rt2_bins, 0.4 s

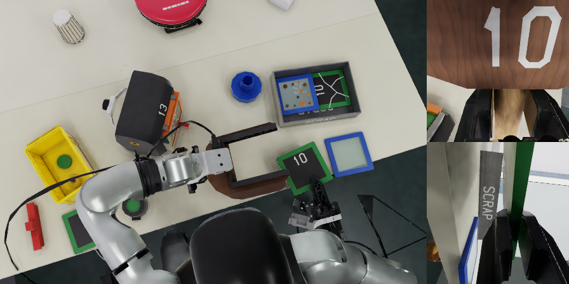R 131 -252 48, 100 -1 -2, 2 12 99, 7. L 221 7 77, -1 -23 -97, -100 6 0, 22. Camera 81 20 955, 23 -7 -97, -28 -96 0

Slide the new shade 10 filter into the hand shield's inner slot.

0 151 144 150 108 131 181 255 116 124 141 74 125 122 255
